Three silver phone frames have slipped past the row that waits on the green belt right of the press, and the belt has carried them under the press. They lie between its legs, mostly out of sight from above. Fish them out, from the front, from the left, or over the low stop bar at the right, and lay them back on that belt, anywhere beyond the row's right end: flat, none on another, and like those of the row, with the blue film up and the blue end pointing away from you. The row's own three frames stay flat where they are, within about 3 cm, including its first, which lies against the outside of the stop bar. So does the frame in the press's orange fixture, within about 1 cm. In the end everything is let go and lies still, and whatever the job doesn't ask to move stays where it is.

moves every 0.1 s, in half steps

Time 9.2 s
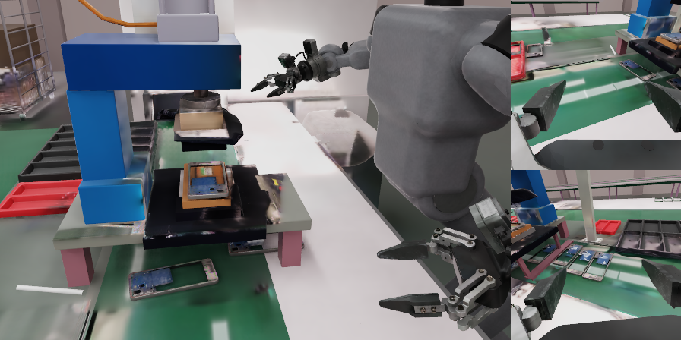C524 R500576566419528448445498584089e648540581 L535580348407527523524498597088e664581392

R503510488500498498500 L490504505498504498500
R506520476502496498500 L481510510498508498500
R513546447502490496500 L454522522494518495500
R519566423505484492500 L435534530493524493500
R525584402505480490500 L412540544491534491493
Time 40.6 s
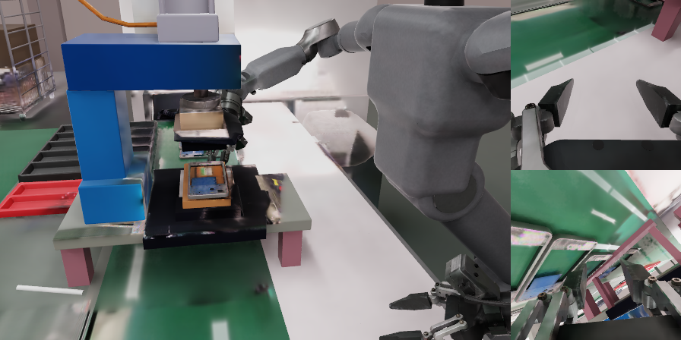C524 R471619509487562422582462456043e559541603 L547613365421548539545501589073e644495347

R490498387502440540500
R496504385503442536500
R492504383501446534500
R496508383501450532500
R497510397500458526500
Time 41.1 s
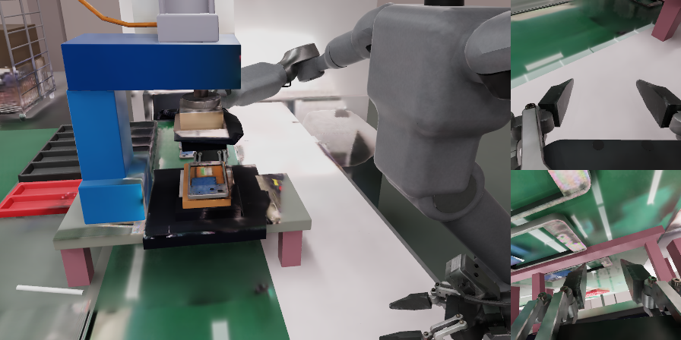C524 R471622482506563423600492501043e542558591 L547613365421548539545501589073e644495347

R498508413498466520500
R495506443499478512500
R497502464499488508500
R495502486500496504500
R497500494
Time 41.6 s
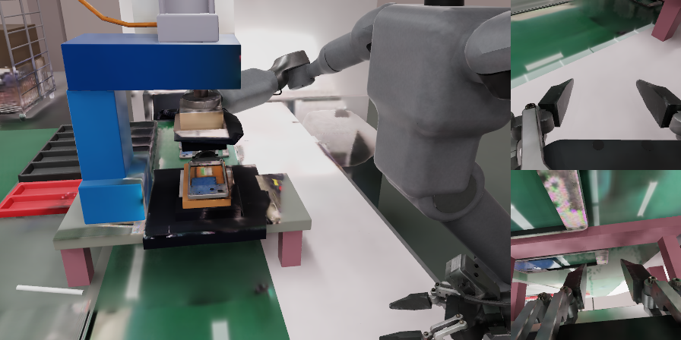C524 R472623471512564424599500516043e534562583 L547613365421548539545501589073e644495347

R496500498
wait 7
R501508492
R504514482
R508522473
R513528469
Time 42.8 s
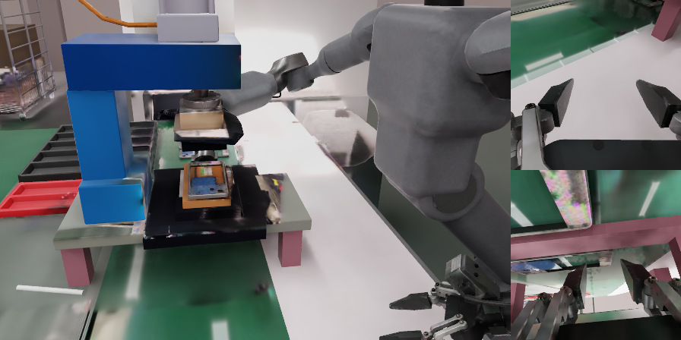C524 R471625468511564424599501515043e533563581 L547613365421548539545501589073e644495347

R512528473e489500491
R510524481e489494493
R503516490
R501508492
R500502496
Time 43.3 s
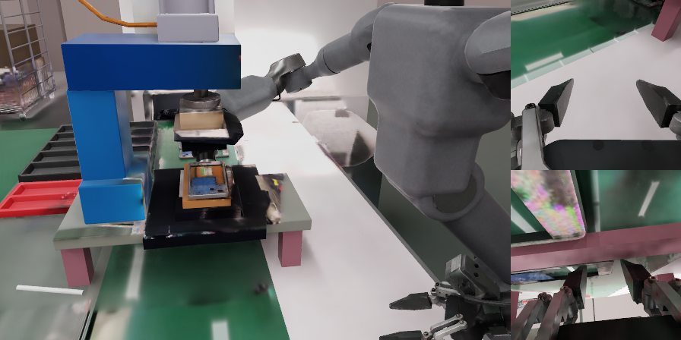C524 R473630463512564424599501516043e531564579 L547613365421548539545501589073e644495347

hold
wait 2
R502502500500500502493
R502502500500500502493
R504502500500498500466
R502502500500498500469
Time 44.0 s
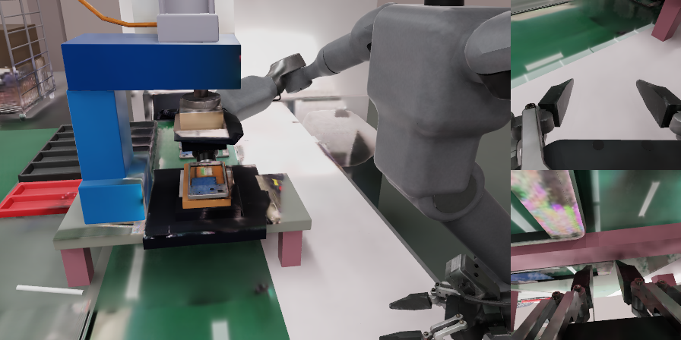C524 R473630463512564424599501516024e531564579 L547613365421548539545501589073e644495347

R500502500500500500479
R500500500500500500488
R500500500500500500488
R500500500500500500488
R500494504500496500490
R499486508500494500490
R495482510500494500490
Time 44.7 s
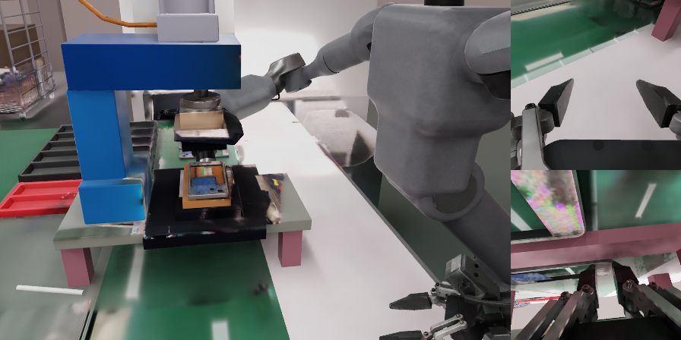C524 R473629464513564424598501518020e531563579 L547613365421548539545501589073e644495347

R495482510500494500490e486476501
R495488506e488480503
R495496506
hold
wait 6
R501496506500492500490
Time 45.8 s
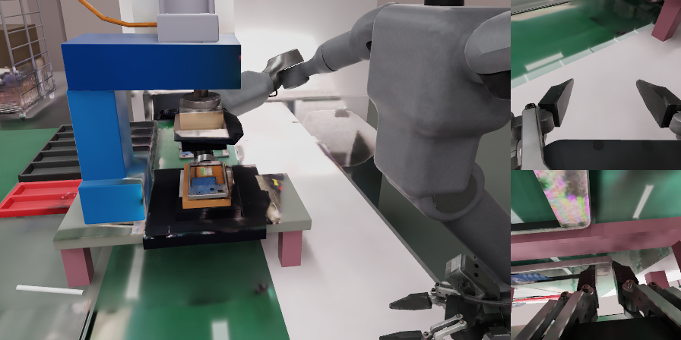C524 R473627465516564425598501522020e528560579 L547613365421548539545501589073e644495347

R503494512500484500490
R497492516500476502490
R498492520500472502490
R494490522500472500490e458472470
R496490522500472500490e455466468
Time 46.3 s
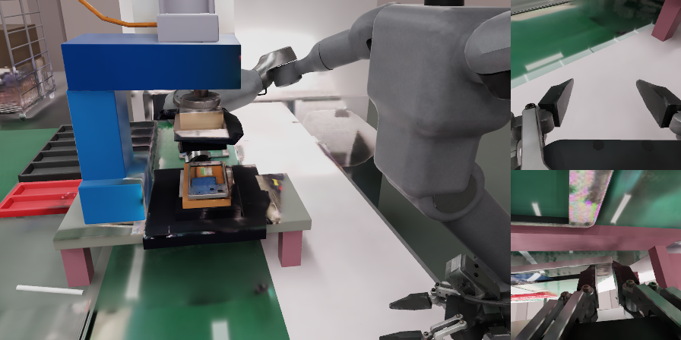C524 R475624470534563430590501544020e522557573 L547613365421548539545501589073e644495347

R494492526504472502490
R496492524504472502490
R496490526506474505490
R496492528509476507490e468446481
R497490534513480511490e472430494
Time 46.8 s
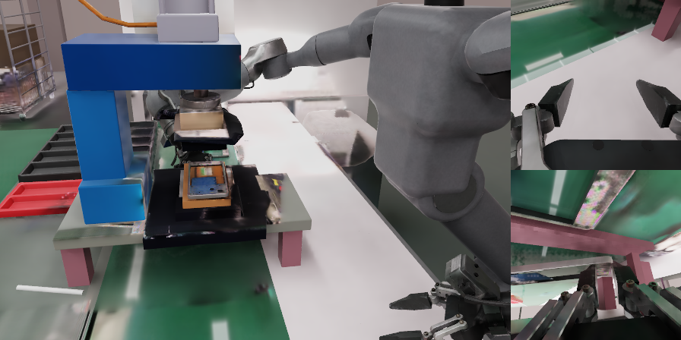C524 R475622478546567442577502564020e514549567 L547613365421548539545501589073e644495347

R498492544521480516490
R504492547517480514490
R510490545511478511490
R515494558507484507490
R518494564504490502490e512454527
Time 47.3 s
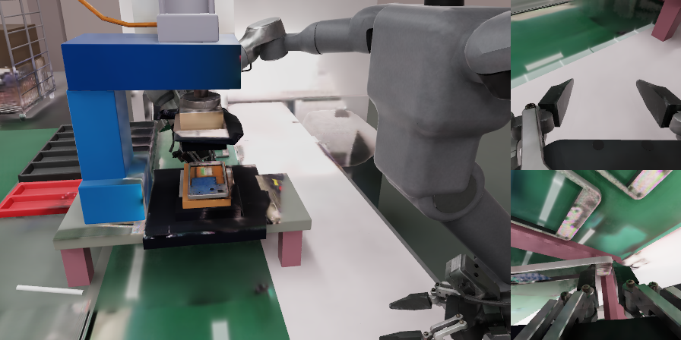C524 R477620490547577457566502575020e513536570 L547613365421548539545501589073e644495347

R522500574500504498490
R523500578500518498490
R523500582498524498490
R521500578496524498490e559478565
R513500575496526496490e557480557
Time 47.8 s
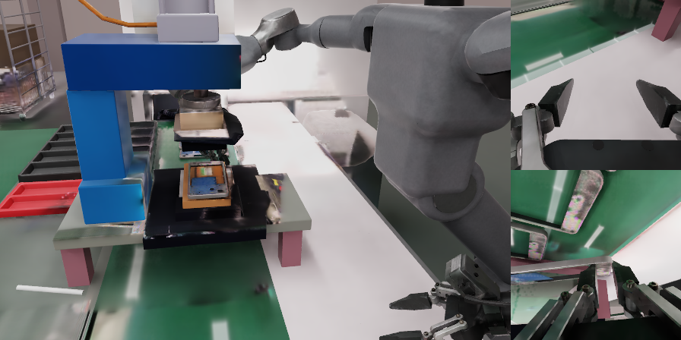C524 R481620509541575448577502564020e525531585 L547613365421548539545501589073e644495347

R509502581498526496490
R501498580496528498490
R499500580496530498490
R497502580496532498490
R495504580496532498490
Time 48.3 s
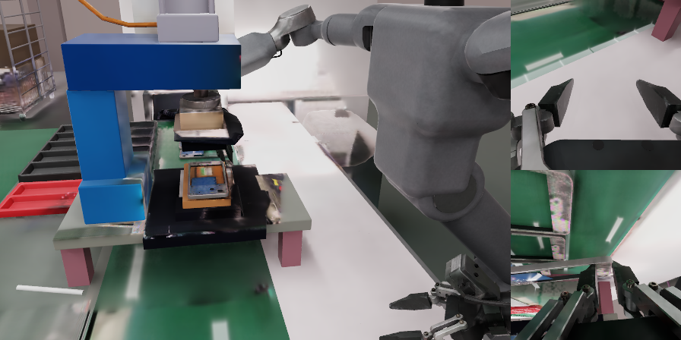C524 R480619526530572438589502545020e538529595 L547613365421548539545501589073e644495347

R493504584496532496490
R493506584496530496490
R492510586496526498490
R494514586496524498490
R495518584496522498490
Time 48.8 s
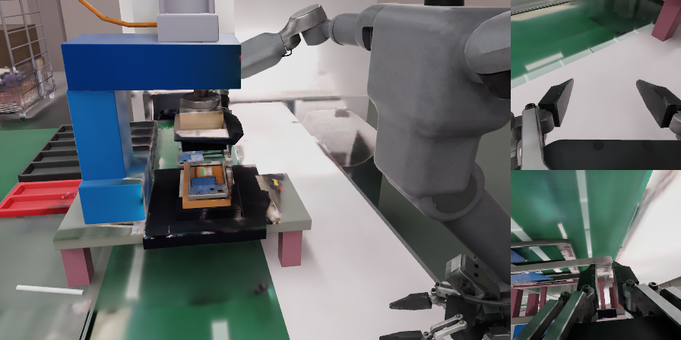C524 R477620548513568428598502520020e548529601 L547613365421548539545501589073e644495347

R495522584496518498490
R498528566498514498490
R498530548500510498490
R500530522
R501532508
